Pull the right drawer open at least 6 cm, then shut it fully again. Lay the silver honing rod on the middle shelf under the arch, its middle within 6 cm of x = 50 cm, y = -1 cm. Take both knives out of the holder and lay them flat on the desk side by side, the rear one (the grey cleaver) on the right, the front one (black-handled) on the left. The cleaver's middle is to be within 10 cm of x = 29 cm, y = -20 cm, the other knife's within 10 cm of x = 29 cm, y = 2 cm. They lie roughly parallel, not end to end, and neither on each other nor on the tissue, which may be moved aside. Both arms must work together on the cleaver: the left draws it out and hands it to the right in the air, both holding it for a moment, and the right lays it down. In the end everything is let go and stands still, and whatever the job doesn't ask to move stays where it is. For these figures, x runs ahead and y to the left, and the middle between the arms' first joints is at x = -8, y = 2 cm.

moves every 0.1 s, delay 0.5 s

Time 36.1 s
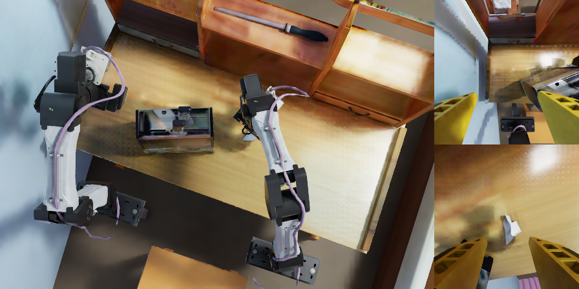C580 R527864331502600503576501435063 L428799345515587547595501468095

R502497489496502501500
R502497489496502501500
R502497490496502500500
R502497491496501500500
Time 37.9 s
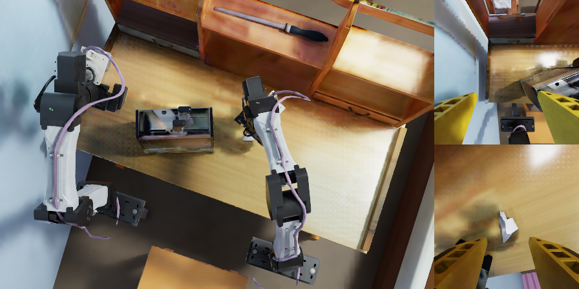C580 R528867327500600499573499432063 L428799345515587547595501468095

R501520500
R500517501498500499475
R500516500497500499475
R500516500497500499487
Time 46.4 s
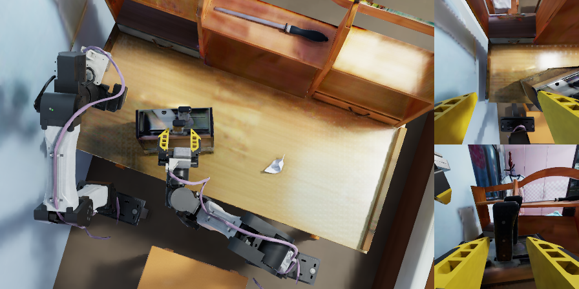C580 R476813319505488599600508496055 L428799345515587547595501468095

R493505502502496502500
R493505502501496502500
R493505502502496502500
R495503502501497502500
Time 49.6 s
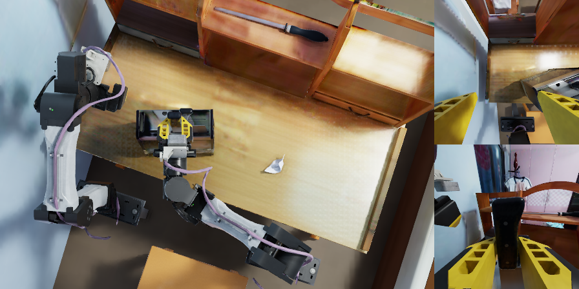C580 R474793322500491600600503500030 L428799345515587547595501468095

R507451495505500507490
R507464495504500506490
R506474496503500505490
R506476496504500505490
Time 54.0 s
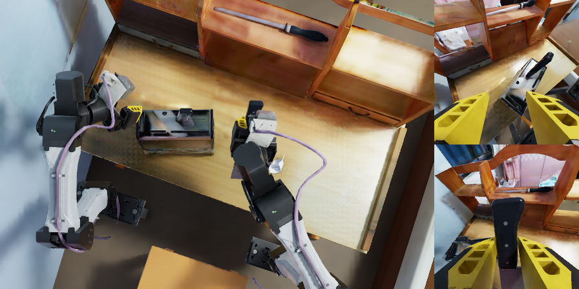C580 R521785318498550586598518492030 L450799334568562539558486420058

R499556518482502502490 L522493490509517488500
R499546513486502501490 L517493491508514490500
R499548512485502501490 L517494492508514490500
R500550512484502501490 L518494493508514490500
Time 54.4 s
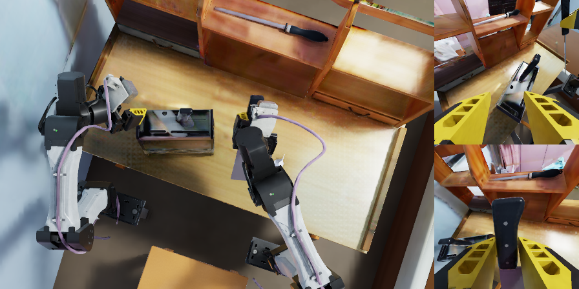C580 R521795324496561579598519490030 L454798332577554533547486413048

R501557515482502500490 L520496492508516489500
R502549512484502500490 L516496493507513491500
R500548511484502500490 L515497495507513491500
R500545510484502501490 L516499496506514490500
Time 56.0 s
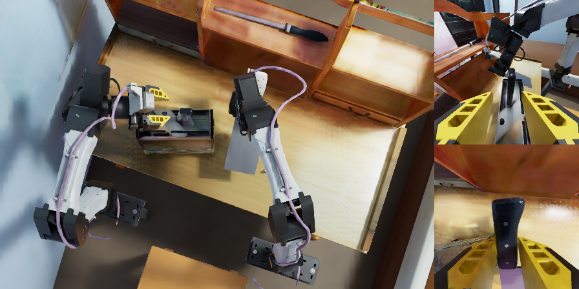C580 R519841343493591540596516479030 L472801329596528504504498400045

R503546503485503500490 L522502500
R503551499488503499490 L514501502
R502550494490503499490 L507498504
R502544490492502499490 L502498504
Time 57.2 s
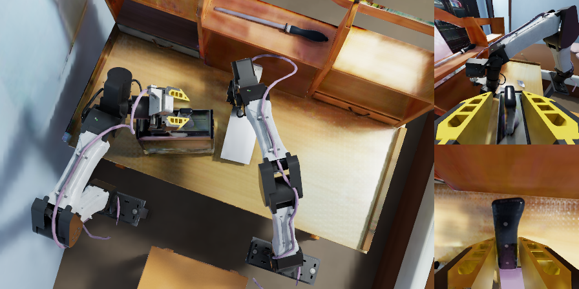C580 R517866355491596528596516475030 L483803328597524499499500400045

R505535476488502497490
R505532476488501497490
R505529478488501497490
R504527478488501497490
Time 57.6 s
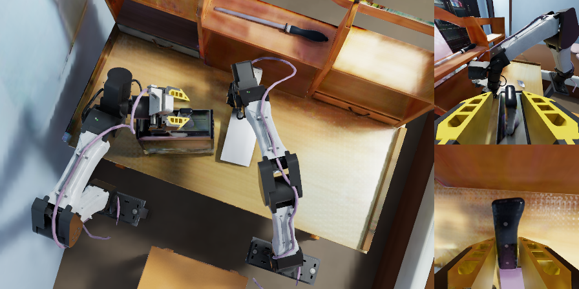C580 R518869354491596527595516475030 L483803328597524499499500400045

R504527478488501497490
R504526478489501497490
R504523479489501498490
R503517483492501498490
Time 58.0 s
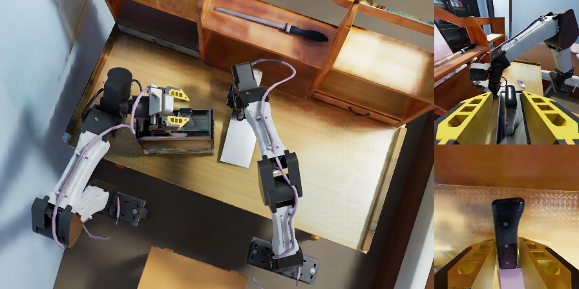C580 R518871353492596527595515474030 L483803328597524499499500400045

R502509489495501499490
R500503495
R500502496
R500502496
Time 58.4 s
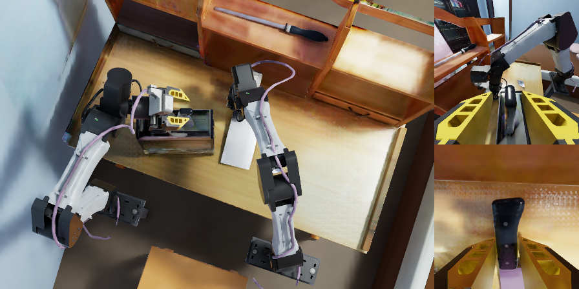C580 R518875351493597521595513473030 L483803328597524499499500400045

R500502496
R500502496
R500501497
R500501497
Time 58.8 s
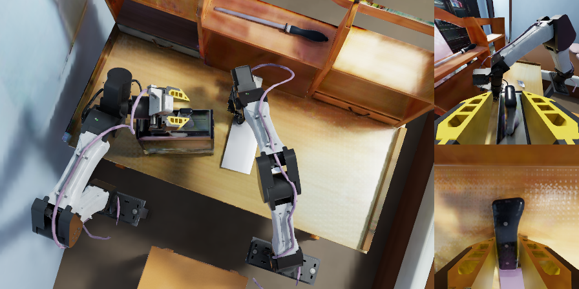C580 R519877349494598518595511472030 L483803328597524499499500400045

R500501497
R500501497
R500501497
R500501497
R500501497
R500501497
R500501498
R500501498
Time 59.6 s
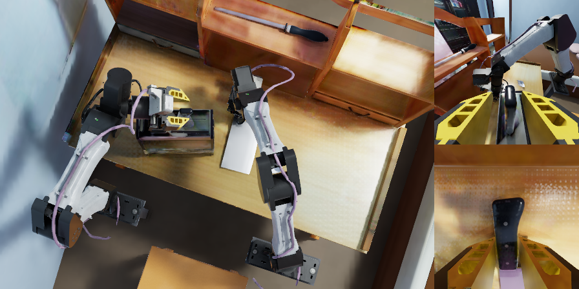C580 R519877349494598519595512472030 L483803328597524499499500400045

R500501498
R500501498499500500514 L504500497499500506490
R500501498499500500514 L508500495499500513490
R500501498499500500513 L507498496500500512460
R504502499 L503500500500499508464
R504502499 L499507501498498505485
R504502499 L499506501498499504486
R504502499 L499506501498499504485
R505487498 L498499499496499505490
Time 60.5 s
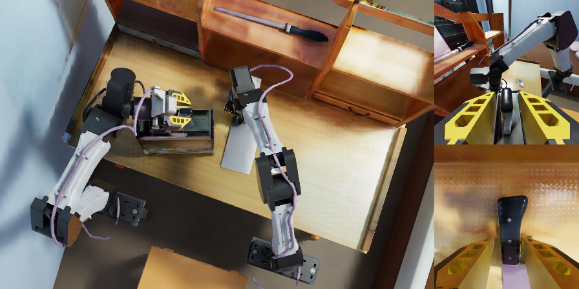C580 R518877349493598519595512472042 L485801327595530499498501400016

R505472498 L497493497494499505490
R503472499 L497492496494499504490
R510454496510498499505 L499477495495500502490
R517437496520496499505 L500461494496501500490
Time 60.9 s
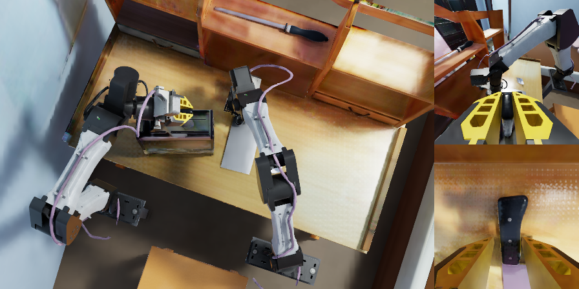C580 R518877349493598519595512472042 L485801327595532499499501400015

R526420493528495498505 L502445494497502498490
R521428509528496498500 L502454492499503495490
R522430515530496498500 L502454492499503495490
R523435513530494497500 L503454492497503496490
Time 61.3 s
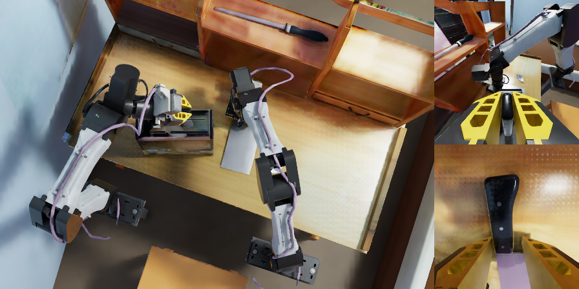C580 R519876342495599509596507471045 L484802327592539501502497400015

R530431502530494495500 L504441493498503495490
R534417502534493495500 L503436491498503495490
R523429514530495496500 L502454490498503495490
R522430512530494495500 L502457490497504496490
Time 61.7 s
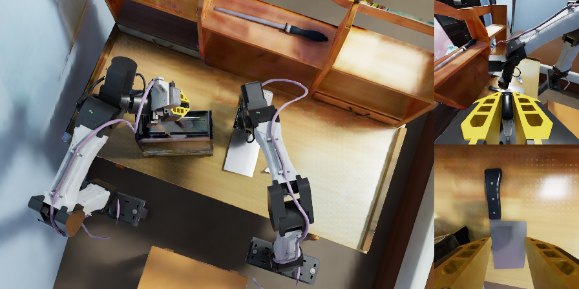C580 R526858333496597523596510475049 L483791327591541501503496400015

R524433507529494494500 L502457490496504497490
R530425499530493494500 L503447491496503496490
R524431505528495495500 L502459489497503496490
R522427504529493495500 L503460491501503494490
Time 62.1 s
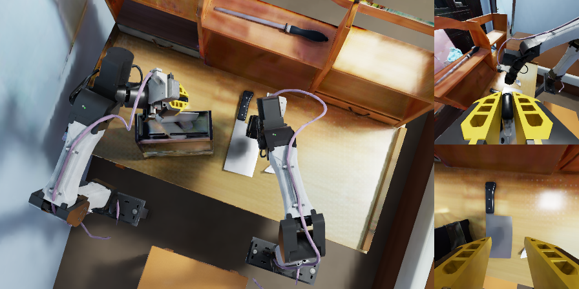C580 R536842326498592540597511481049 L484774328591541501503496400015

R523429499527492495500 L505458497505504492490
R521433499526492495500 L507465500504504492490
R518437500524494495500 L505477498503504493490
R508447504521493495500 L503489494500504495490
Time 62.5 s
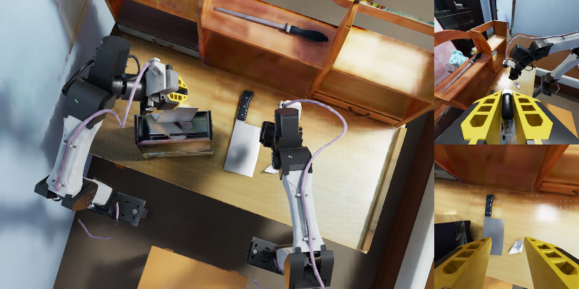C580 R545828322501584555598509484049 L484762328591541501503495400015

R505455507518493496500 L503489493500504495490
R505456508517495497500 L504486495502504494490
R505455508518496497500 L505485496503504493490
R504453508519496497500 L505487496503504493490
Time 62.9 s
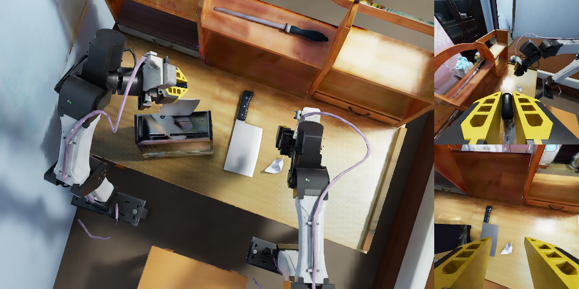C580 R553816317502575566599508488049 L485755329592539503503499400015

R504451509519496496500 L504489497502503495490
R505452509519497496500 L502491497503502496490
R504452509519497496500 L500491496503501497490
R504454510518497496500 L500496498
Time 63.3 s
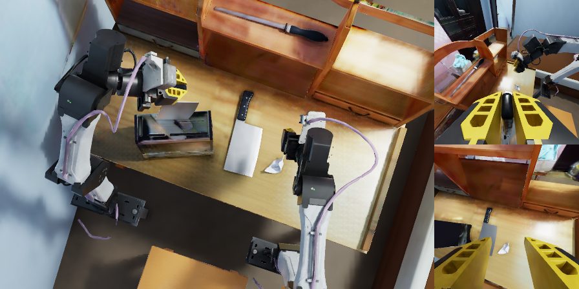C580 R554814316499574568599508492049 L484755328592540501503497400015

R503455510518497496500
R502457511517497497500
R501458511517498497500
R501458511517498497500
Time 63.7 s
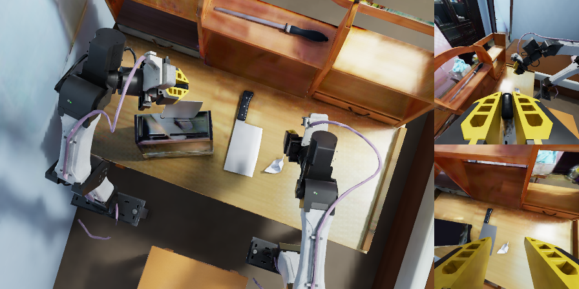C580 R555812315499572570599508494049 L486752327594535499500499400015

R501458511517498496500
R501462511516498497500
R502471511512499497500 L500502502
R502484510508500498500 L500502502
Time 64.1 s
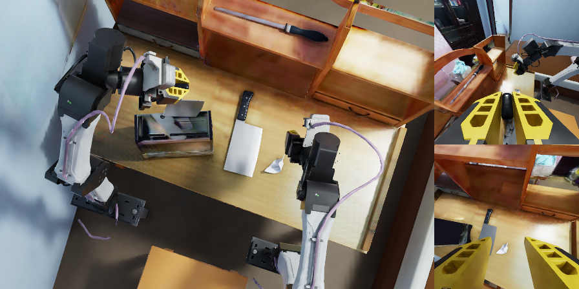C580 R555811315498571570600508494049 L486752327594535499500499400015

R501493508504500499500 L500502501
R501499505 L500502501
R501502503
R500503502
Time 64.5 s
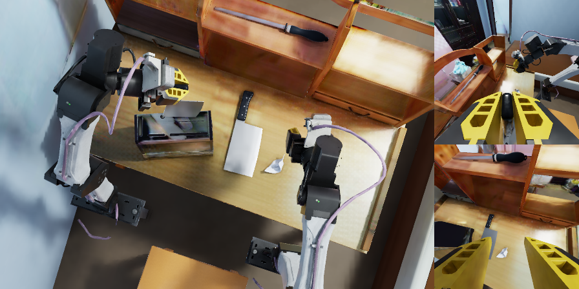C580 R555802316499563578600506497049 L485751327594535499500499400015

R500504501
R500504500
R500503499
R500502499
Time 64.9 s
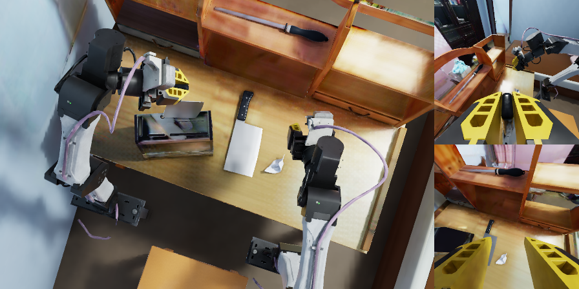C580 R556800317499559581600505497049 L486752327594535499500498400015

R500502499
R500502499
R500502499
R500502499
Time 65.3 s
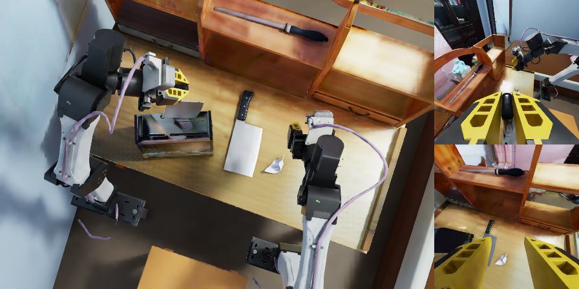C580 R556800318499560580600505497049 L485752327594535499500499400015

R501502499
R500502499
R500502499
R500502499
R501502499 L510500506497499499490
R500502499 L519501511494498498490
R500502499 L529499519490496496490
R500502499 L535495526488492494490
R500502499 L538491532488490493490
L532493531490491494490
L534497533489491494490
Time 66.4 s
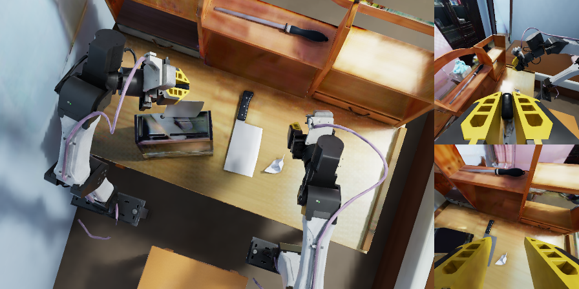C580 R556800318499560580600505497049 L488752327594535499500497400015

L537498532488492494490
L540497529489493493490
L543504528487493492490
L543508528487492491490
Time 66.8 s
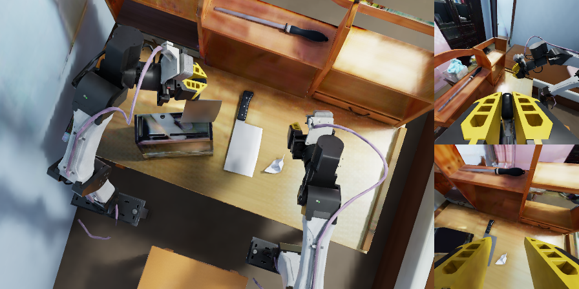C580 R556800318499560580600505497049 L498751332595530499504486401015

L534505523490493492490
L529504515491493490490
L527504510492492488490
L524510509491493490490
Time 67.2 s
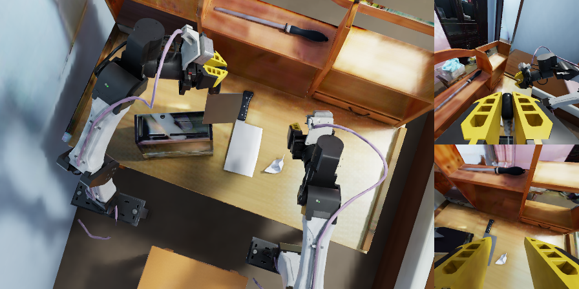C580 R556801318499560580600505497049 L509753339596526501508474404015

L521509505491493490490
L517504503493492488490
L515506501493492488490
R492499500500497500500 L517507498492493488490
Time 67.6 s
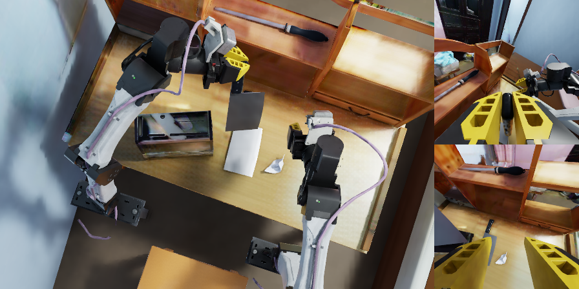C580 R556801318499560580600505497049 L520763343597524501511460409015

R484499500500495500500 L518506499491493488490
R479499499500493500500 L517506501491492488490
R476499499500492500500 L514508500492493490490
R479499499500493500500 L511506499493494492490
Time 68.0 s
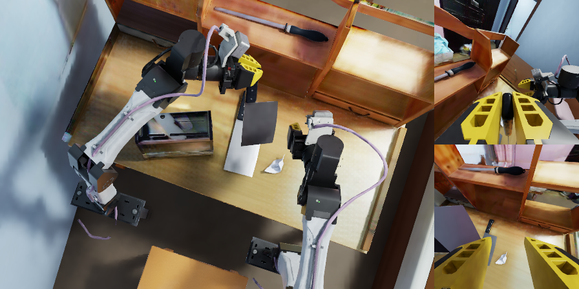C580 R556801318499560580600505497049 L527777343597523502514447416015

R481499499501494500500 L509503500495495493490
R484499499501495500500 L507500501496496494490
R487498499501496500500 L506499502497496495490
R492496499501497500500 L505496504498496495490
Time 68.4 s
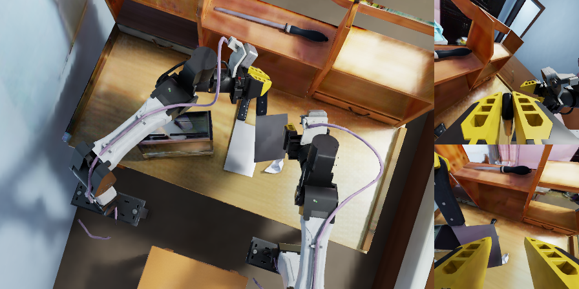C580 R551801318494561579600505503049 L534789340598520503516436425015

R491495499501497500500 L504495504499497496490
R489496499501496500500 L503494505499497496490
R487495500502496500500 L503495505500497497490
R488495500502496500500 L503496505499497497490
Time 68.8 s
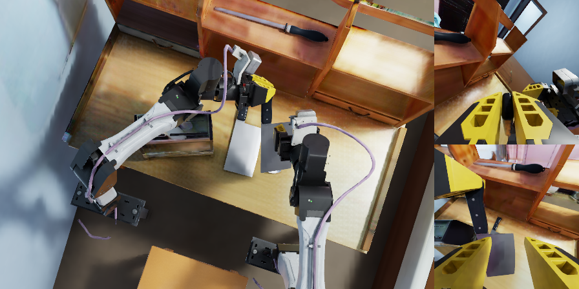C580 R545802318489561578599505509049 L536795338598519504516431429015

R489495500502496500500 L503497505499497498490
R489495500502496500500 L503497505499497498490
R489495500502496500500 L504498505499497498490
R491495500502497501500 L503498505499497498490
